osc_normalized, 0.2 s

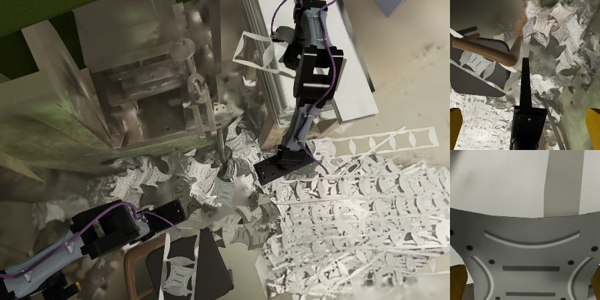R 334 -456 782, -3 -11 -99, 64 -77 7, 92. L -30 489 870, 0 -1 -100, 99 12 0, 93. Camera -72 17 1759, 19 -8 -98, -41 -91 0

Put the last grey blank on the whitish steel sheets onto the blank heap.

[0.010, 0.005, -0.006, 0.018, -0.013, 0.003, -0.41, 0.000, 0.000, 0.000, 0.000, 0.000, 0.000, -1.00]
